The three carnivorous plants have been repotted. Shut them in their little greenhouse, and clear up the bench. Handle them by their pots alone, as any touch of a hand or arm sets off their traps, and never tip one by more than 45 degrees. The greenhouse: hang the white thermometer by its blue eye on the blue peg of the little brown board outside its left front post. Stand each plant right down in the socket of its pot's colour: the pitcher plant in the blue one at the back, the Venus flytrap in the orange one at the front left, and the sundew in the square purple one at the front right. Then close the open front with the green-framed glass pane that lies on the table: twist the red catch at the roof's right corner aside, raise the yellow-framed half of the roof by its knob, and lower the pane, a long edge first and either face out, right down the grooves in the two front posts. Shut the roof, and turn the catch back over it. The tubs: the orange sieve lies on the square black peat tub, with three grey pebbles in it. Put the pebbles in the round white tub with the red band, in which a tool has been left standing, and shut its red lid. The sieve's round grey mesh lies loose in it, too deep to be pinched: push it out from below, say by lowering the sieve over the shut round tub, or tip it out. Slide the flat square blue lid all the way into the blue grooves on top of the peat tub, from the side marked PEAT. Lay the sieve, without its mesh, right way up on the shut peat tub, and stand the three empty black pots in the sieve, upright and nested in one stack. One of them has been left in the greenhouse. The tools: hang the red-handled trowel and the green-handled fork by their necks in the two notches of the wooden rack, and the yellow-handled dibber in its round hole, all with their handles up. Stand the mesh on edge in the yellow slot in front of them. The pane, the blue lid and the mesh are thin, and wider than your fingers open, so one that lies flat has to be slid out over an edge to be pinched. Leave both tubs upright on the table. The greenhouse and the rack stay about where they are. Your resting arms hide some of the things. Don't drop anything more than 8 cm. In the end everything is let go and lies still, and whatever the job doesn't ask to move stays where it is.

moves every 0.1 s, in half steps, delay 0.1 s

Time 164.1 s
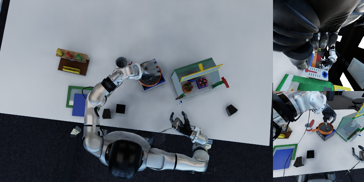C581 R555849275490493599600498510037e573819222 L522834318506599489593499537028e464805288

L501504498
L501504498
L501504498
L501504498
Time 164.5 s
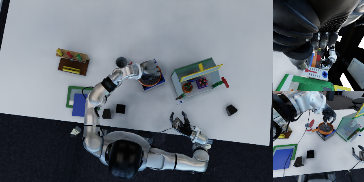C581 R555849275490493599600498510037e573819222 L523834318506599489593499537028e464806288

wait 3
L501518498
L501532498
L501544498
L501544498
L501540498
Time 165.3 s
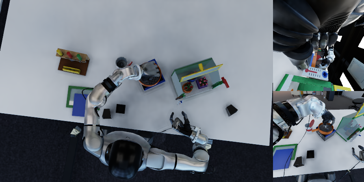C581 R555849275490493599600498510037e573819222 L522840317507599487593499537028e464808288

L500534500
L502520501
L499508502
hold
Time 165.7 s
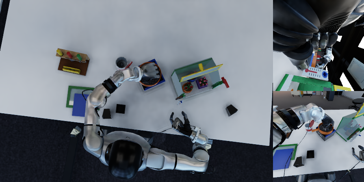C581 R555849275490493599600498510037e573819222 L523845317507599488593498536028e463811288

hold
L498502501501498502478
L498504499501498502478
L500502500501500502491
